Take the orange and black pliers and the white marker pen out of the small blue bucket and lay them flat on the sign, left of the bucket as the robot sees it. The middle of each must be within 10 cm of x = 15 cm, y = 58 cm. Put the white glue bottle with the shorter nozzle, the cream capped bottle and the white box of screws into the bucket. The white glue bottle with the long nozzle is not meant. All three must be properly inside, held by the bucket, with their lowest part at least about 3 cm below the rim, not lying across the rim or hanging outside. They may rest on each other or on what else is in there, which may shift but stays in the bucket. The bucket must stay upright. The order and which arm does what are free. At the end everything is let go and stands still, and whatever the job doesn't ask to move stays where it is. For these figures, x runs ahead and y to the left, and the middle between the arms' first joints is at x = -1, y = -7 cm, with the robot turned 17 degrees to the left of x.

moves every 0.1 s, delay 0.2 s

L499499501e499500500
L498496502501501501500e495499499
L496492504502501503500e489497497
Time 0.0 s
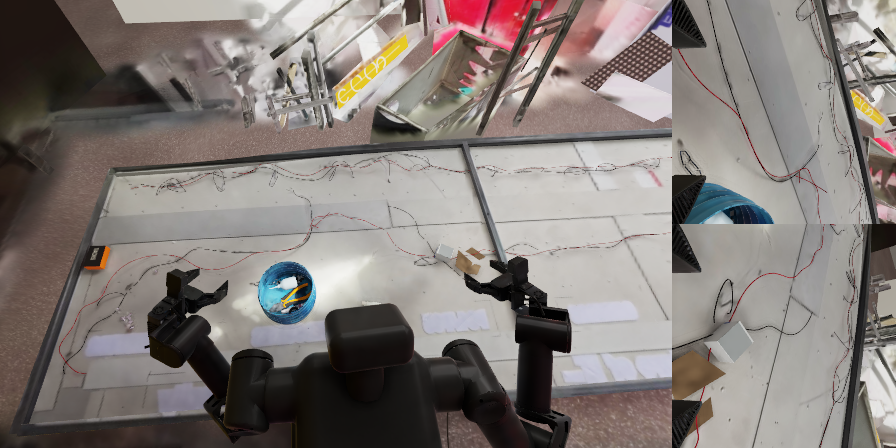C562 R614769353466561571591502542103e610738229 L397766345530559575592501462104e435758244

L493488507502502504500e483495495
L493483509502503505500e476492494
L492479511503504507500e472489493
L493477512503505507500e469487492
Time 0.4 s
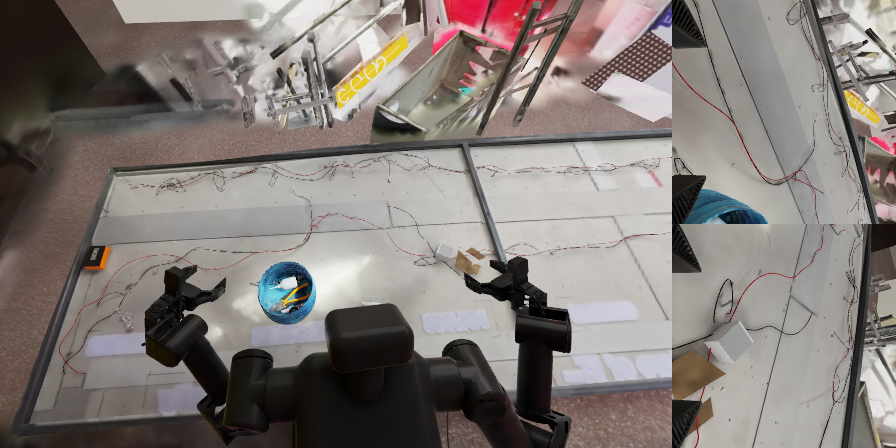C562 R614769353466561571591502542103e610738229 L396762347530558576592505460104e430757243

L495475513503505508500e465483492
L498473515503506508500e462479492
L503473516503507508500e460475493
L507473517502508508500e458470494
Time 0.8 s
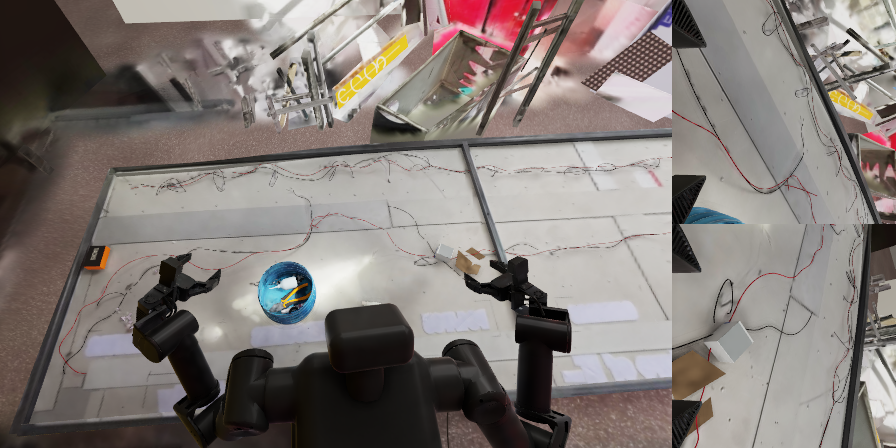C562 R614769353466561571591502542103e610738229 L394752353530556577588516455104e417751241

L513476517500509508500e457465496
L518478517499509507500e457460499
L524481515498510507500e459457502
L529486513497510507500e462453505
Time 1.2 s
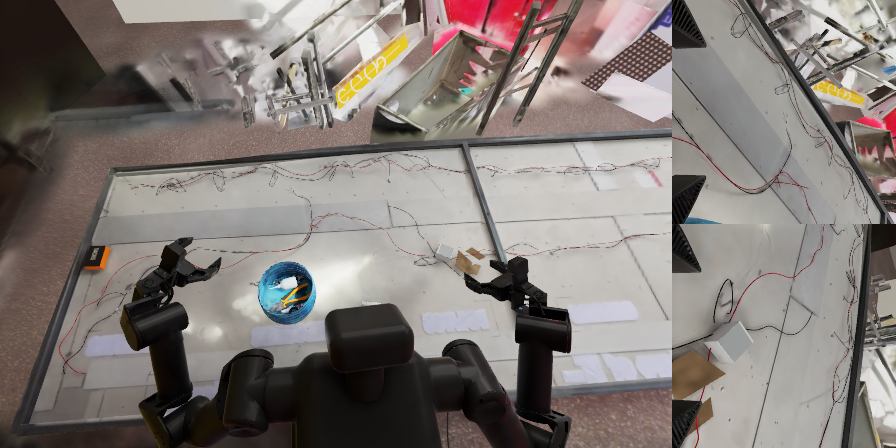C562 R614769353466561571591502542103e610738229 L398741361533556576581525446104e401739240

L533492511495510506500e464449508
L536499508493509506500e468446513
L537505504491509506500e472444517
L539511500489509506500e477442521
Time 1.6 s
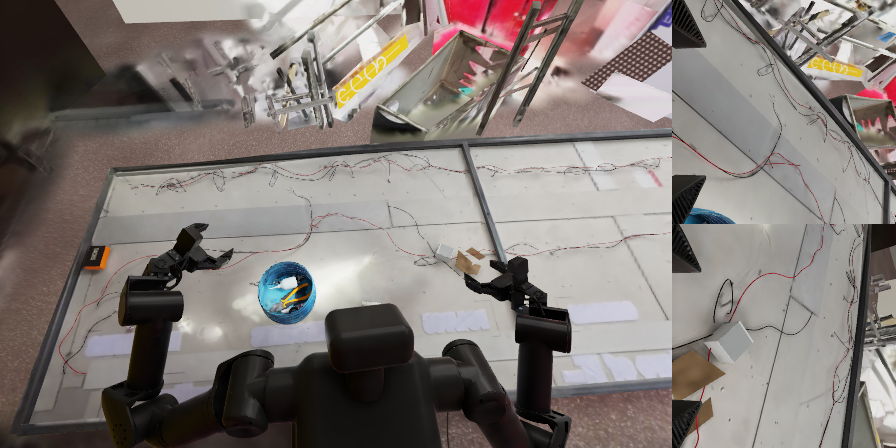C562 R614769353466561571591502542103e610738229 L411735366539561569571528436104e387721243

L538516496488507507500e482442524
L536521491487506507500e488443527
L535524486487506508500e493444529
L531528481486505508500e499446532
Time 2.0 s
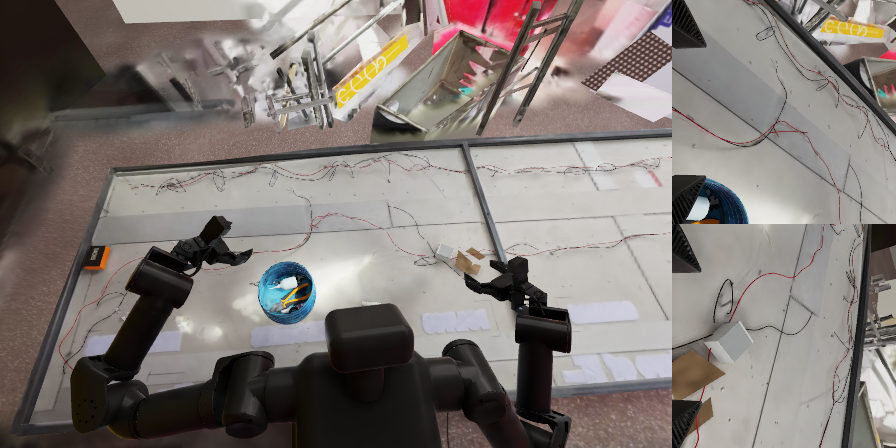C562 R614769353466561571591502542103e610738229 L426739366541573555563522425104e378699251

L529532476485504509500e504450535
L524533473485503510500e509452536
L519529471485503511500e513455537
L515528469486503511500e516460536
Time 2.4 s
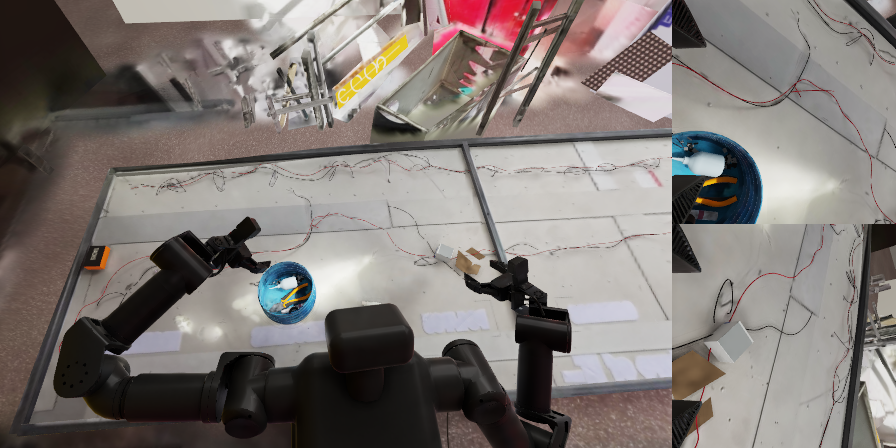C562 R614769353466561571591502542103e610738229 L439750358535586538557513419104e378679263

L511528468487502511500e519465535
L507526467487502511500e521470533
L504522468488502511500e522474532
L501519470489501511500e522478529
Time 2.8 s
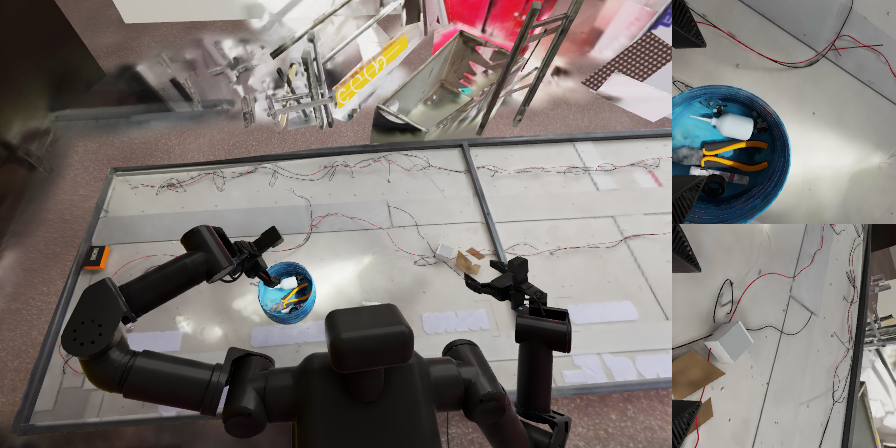C562 R614769353466561571591502542103e610738229 L445761346523595521554505416104e385663277

L499516472491501511500e521482526
L498514475492501510500e520485522
L498511478493501508500e517488518
L497508482494501506500e514491514
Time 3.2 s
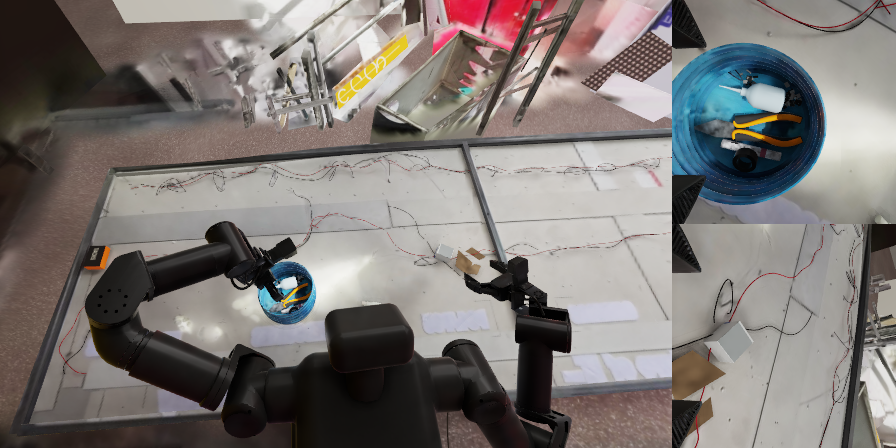C562 R614769353466561571591502542103e610738229 L445767334509599507553502415104e393655287

L497505487496501505500e510494510
L498503492498500503500e506497506
L499502496e503499503
hold
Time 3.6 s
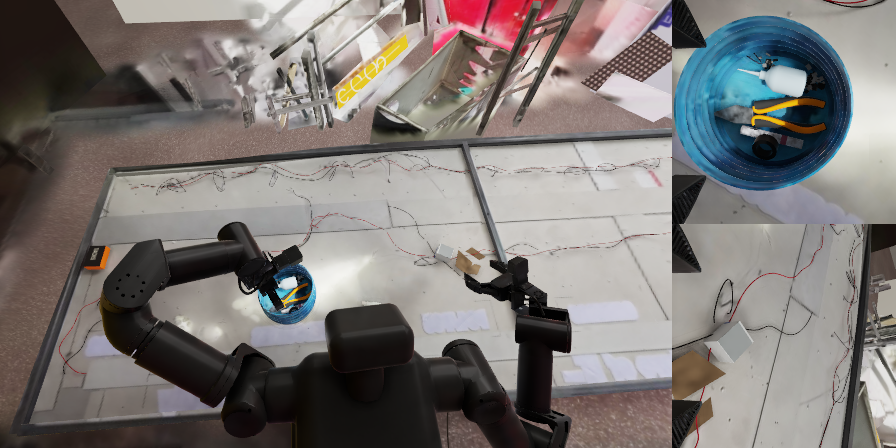C562 R614769353466561571591502542103e610738229 L444770328501600501552500415104e398652292

hold
hold
hold
L504504502500502499463
L508508505500502498463
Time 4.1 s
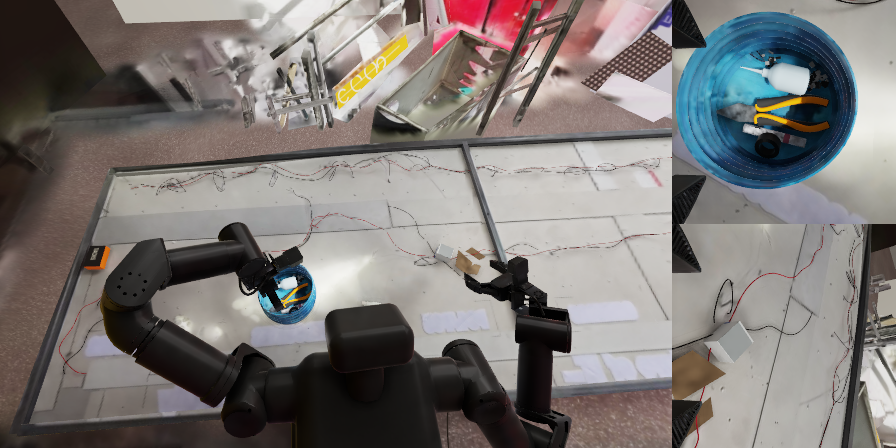C562 R614769353466561571591502542103e610738229 L444771327500600500553500415104e399651293

L510510505499502497467
L509511506500502497480
L507509505500502498495
L507509504499502498500
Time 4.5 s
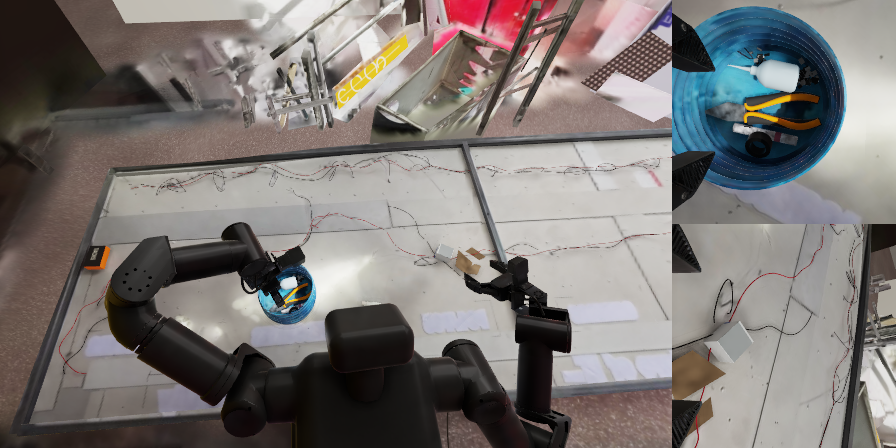C562 R614769353466561571591502542103e610738229 L447773329503600500550499413069e399653295

L509510506500502497500
L509511505500502497500
L509511504499502497500
L509511506499502497500
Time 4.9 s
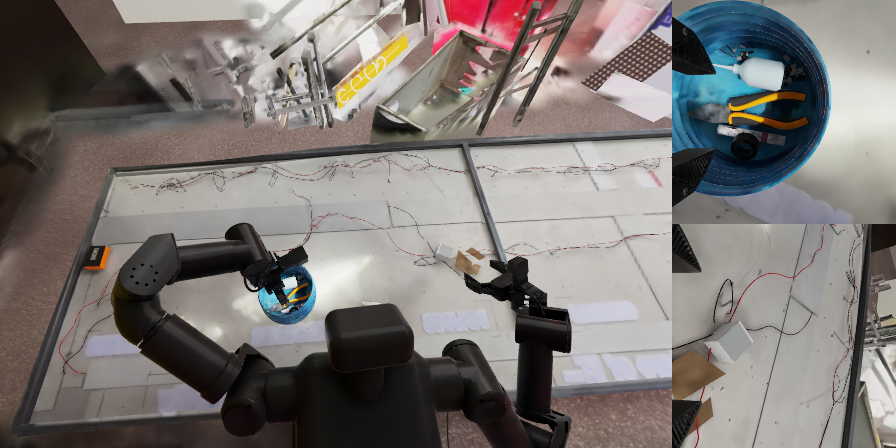C562 R614769353466561571591502542103e610738229 L450777332507600500547497412067e400655297

L509511506
L509511505500502498500
L507508504
L506508503500501498500
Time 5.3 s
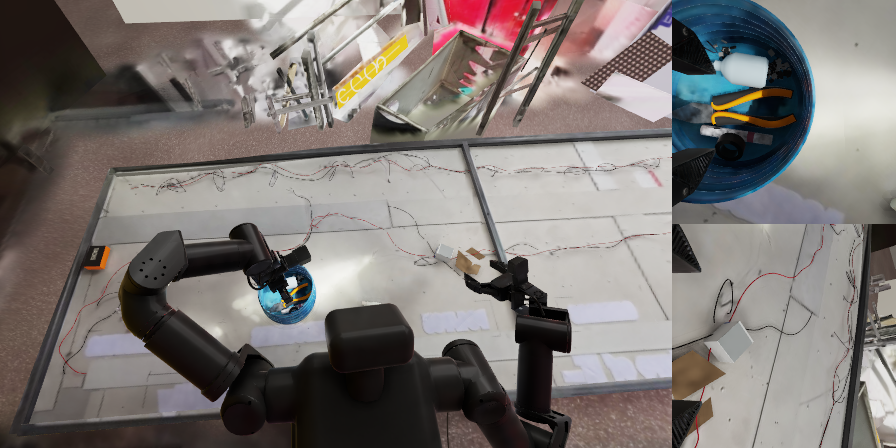C562 R614769353466561571591502542103e610738229 L454781334510599500544495411067e402658301

L508509505500501497500
L509511506499502497500
L509511506500502497500
L509511506500502497500
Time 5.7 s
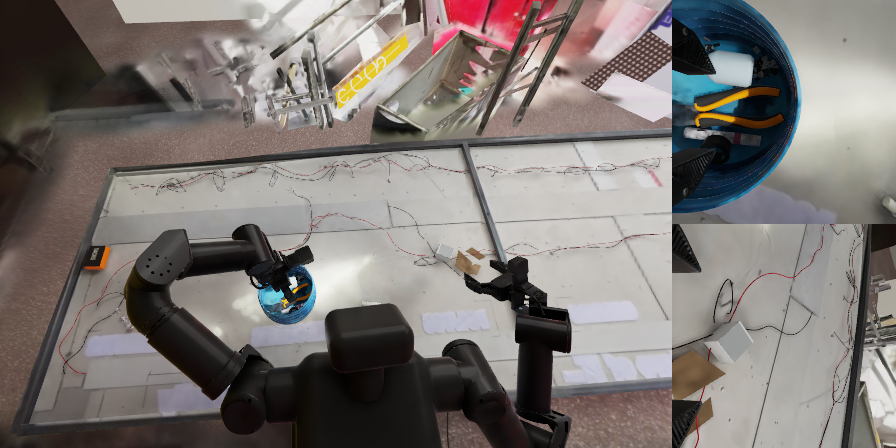C562 R614769353466561571591502542103e610738229 L457784336514599500542494410067e402660303

L509511505499502497500
L509511506500502497500
L507508504
L506510502499501499500
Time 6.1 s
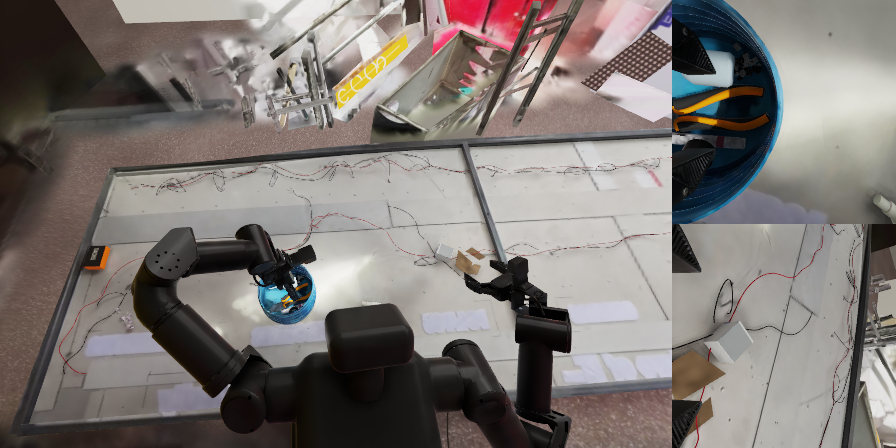C562 R614769353466561571591502542103e610738229 L461788338518598499539492408067e404663306

L507511503500501499500
L506514503500501498500
L506514503
L506513502499501499500
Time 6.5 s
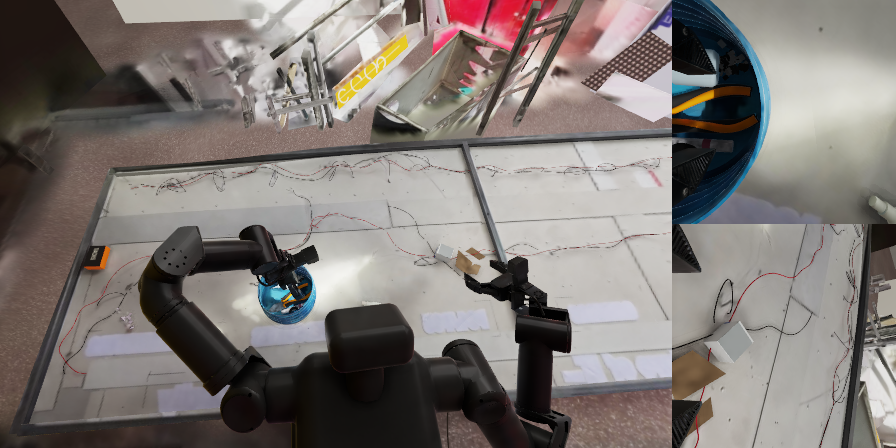C562 R614769353466561571591502542103e610738229 L463792340520598499537491408067e406666308

L506511502
L505510502500501499500
L505509502
L504507502500501499500
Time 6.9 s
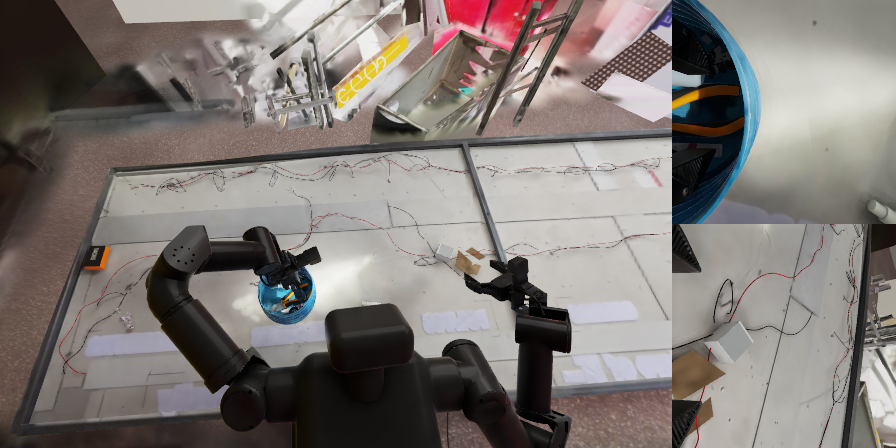C562 R614769353466561571591502542103e610738229 L466797341522598498536490407067e407670310

L503507502
L502507501
L501507500
L501507501
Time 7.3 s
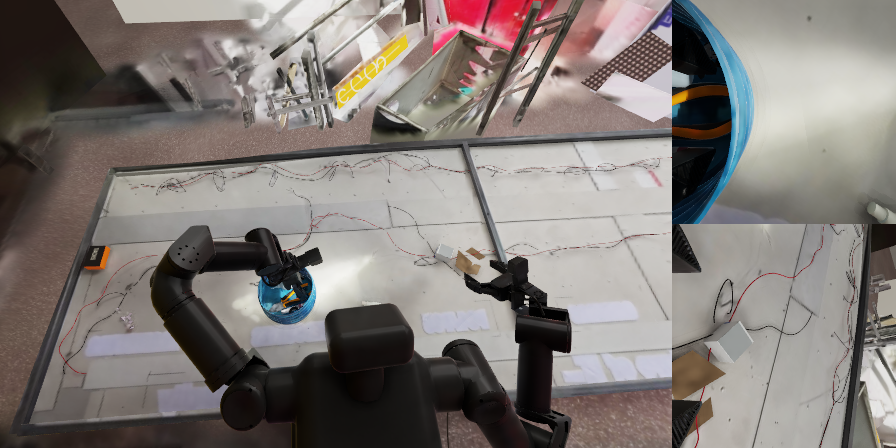C562 R614769353466561571591502542103e610738229 L467799341523597498534490407067e408672312

L501506501
L501506501
L501505501
L501505501
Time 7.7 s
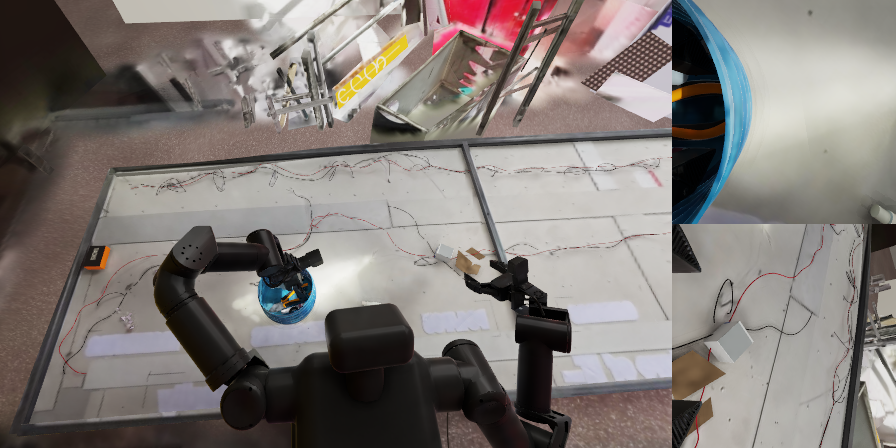C562 R614769353466561571591502542103e610738229 L468802341523597498534490407067e409673313

L501505501
L501505501
L501505501
L501505501
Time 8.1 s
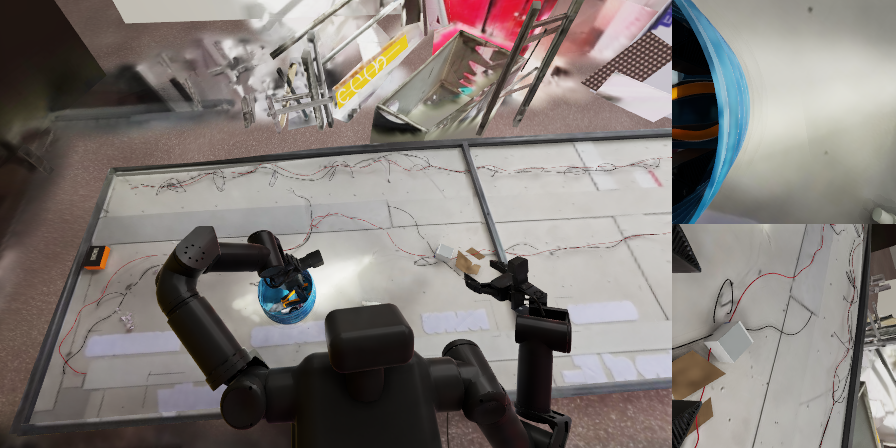C562 R614769353466561571591502542103e610738229 L468804341523597498534490407067e410675313

L501505501
L501505501
L501504501
L501503501
